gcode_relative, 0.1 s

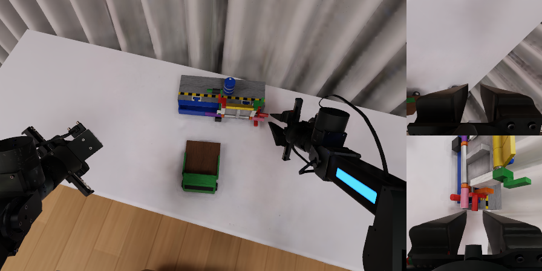R 512 -117 92, 59 56 -58, 67 6 74, 22. L 300 318 199, 71 7 -70, 48 68 56, 16. Camera 149 6 763, 38 7 -92, 20 -98 0

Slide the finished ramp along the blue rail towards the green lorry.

T1 G91 G1 X2.7 Y2.1 Z-1.8 A0.0 B-0.9 C0.4 S22.7
T2 G91 G1 X0.0 Y0.0 Z0.0 A0.0 B0.0 C0.0 S16.5
